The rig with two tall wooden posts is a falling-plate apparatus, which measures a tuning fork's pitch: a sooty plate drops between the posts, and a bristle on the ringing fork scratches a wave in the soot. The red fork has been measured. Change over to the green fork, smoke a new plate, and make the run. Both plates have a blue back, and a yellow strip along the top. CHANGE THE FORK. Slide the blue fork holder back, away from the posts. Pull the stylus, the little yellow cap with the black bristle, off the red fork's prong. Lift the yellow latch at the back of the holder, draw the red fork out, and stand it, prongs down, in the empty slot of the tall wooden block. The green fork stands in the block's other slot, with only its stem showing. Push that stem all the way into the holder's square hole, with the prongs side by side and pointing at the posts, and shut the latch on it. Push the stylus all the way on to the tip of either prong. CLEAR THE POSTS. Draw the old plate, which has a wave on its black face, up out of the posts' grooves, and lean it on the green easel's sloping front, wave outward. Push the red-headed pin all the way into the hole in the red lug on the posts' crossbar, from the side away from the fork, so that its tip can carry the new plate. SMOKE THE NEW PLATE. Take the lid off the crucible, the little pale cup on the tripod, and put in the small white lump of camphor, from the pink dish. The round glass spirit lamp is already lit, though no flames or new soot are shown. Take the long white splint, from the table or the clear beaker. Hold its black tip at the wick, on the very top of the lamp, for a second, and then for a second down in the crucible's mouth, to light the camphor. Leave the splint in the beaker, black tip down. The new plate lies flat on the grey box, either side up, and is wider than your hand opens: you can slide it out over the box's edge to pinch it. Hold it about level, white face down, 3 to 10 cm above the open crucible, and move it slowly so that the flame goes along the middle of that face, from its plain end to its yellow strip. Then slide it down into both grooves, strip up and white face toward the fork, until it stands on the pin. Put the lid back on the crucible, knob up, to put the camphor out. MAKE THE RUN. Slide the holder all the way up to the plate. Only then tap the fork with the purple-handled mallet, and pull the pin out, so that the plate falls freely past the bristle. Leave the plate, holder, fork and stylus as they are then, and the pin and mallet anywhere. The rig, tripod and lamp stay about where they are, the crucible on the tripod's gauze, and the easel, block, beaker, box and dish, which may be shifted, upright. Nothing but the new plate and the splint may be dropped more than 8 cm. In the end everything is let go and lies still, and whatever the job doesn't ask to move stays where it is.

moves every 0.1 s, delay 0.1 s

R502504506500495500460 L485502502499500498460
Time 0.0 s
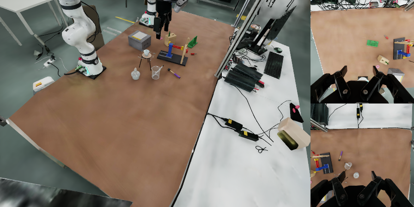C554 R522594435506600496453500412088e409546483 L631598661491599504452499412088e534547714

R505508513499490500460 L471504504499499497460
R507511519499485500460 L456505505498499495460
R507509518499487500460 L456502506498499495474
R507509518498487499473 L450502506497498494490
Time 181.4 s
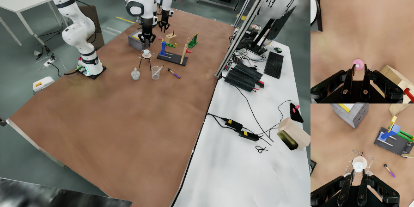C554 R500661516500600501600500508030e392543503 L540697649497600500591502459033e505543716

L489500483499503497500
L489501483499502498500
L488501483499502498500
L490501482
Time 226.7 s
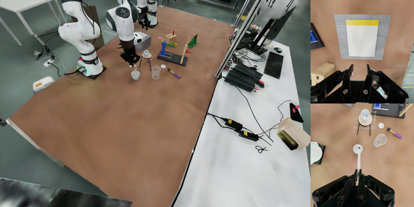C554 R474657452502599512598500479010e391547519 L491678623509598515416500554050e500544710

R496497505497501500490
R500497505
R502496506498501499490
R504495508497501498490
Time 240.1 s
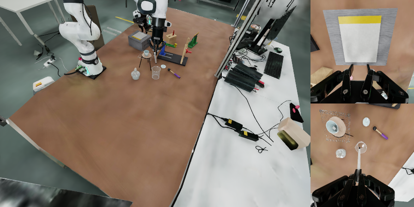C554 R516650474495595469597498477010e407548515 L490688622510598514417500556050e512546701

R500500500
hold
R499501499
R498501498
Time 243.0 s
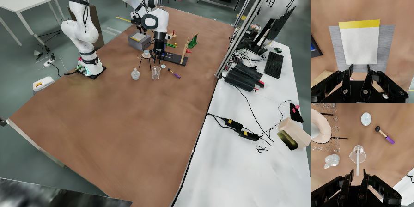C554 R522672480497593464599497483036e419557525 L486687615511599513417502556050e518550693

R508478538502475499500 L490501493
R509482538503473499500 L490501493
R507485538504472498500 L491501493
R505488537503472498500 L491501492
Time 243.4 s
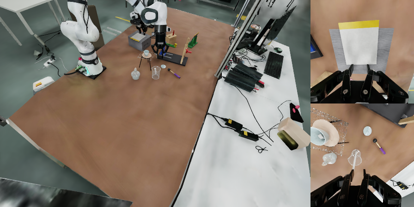C554 R528666491508593463599494509036e414554525 L484687613511599513417502556050e519551691

R504490539503472498500 L490501492
R502492541502472498500 L490502492
R501493541501472498500 L490502492
R499494542500472498500 L490502492
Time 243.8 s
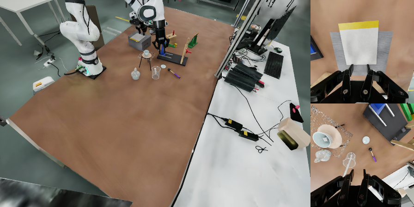C554 R532663504524591466592491539036e409551521 L483687611511598513417502556050e520552689

R498496542499472498500 L490502492
R495497542499472498500 L491502494
R493497541498472498500 L492503495
R489498541497472498500 L494503497
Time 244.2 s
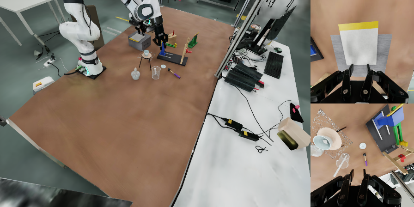C554 R534661514535589470579490561036e406550520 L482687610511598513417502556050e520552688

R486499541496472498500 L494502497
R481501541495473497500 L498497503
R478502540495473497500 L502491508
R475504538494474497500 L507480517
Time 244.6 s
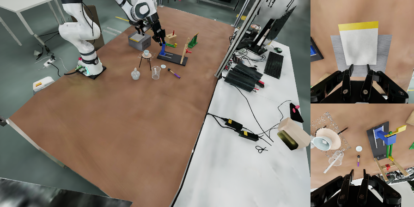C554 R532659526548584474559491580036e401548519 L482687610511598514417501556050e520552689

R474505535493475498500 L513469525
R478505524494481498500 L517468524
R478504519492483497500 L527462527499501496500
R478503517490482495500 L530460532498501494500
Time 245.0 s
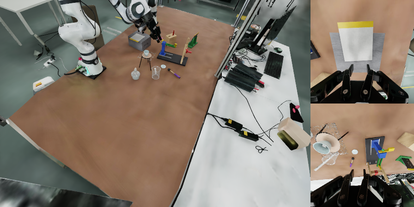C554 R526659537555582482540493592036e396548520 L482681615503599516416494555050e515549697

R481503512490485495500 L528465530498502493500
R476502513488484494500 L527474522497502490500
R473502514486482493500 L521483515497501491500
R467501515484479491500 L512490510499501495500
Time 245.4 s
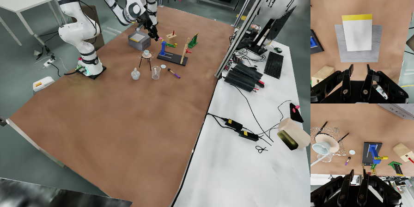C554 R520660545563577488520500598036e388550526 L488673620508599514417499555050e500544710

R463502514482479490500 L505494508
R460502510481479489500 L502496507
R459501508480480488500 L501496507
R459500506480480487500 L502496505
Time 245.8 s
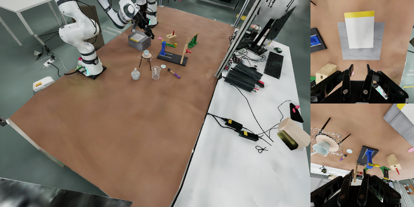C554 R509661553571570493497513599036e374557536 L488673621508599515417498556050e496544713

R459500505480481487500 L504496503
R460500504479481486500 L505496502
R460502504479482486500 L504497501
R460504504478483486500 L503499501
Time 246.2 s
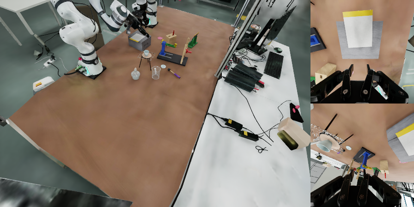C554 R500662558579562497481528594036e358570545 L489672622509598515417499556050e494544714

R460505504478483485500
R461505504478484485500e425589505
R461505504479484484500 L498501499
R462504504479486484500 L498501499
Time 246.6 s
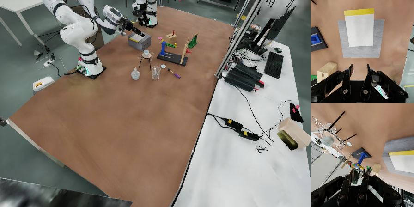C554 R488665563585552501469550581036e339589548 L490672622510598515417500556050e492544715

R462503504480486483500e434576467 L498501499
R462503504480487483500 L497501499
R462502503480488483500 L497501499
R463501504481489483500 L497501499
